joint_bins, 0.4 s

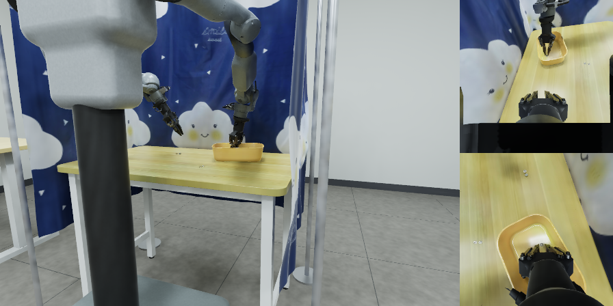R joints 21 73 -108 40 64 -12 -48, 632 -157 15, 4 23 -97, 98 -17 0, 20. L joints 4 -53 37 -70 -9 25 53, 606 114 115, 25 -47 -85, -97 -19 -18, 26. Camera -587 -595 265, 92 34 -18, 35 -94 -1

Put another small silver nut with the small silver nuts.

128 128 128 128 128 128 128 61 128 128 128 128 128 128 128 76
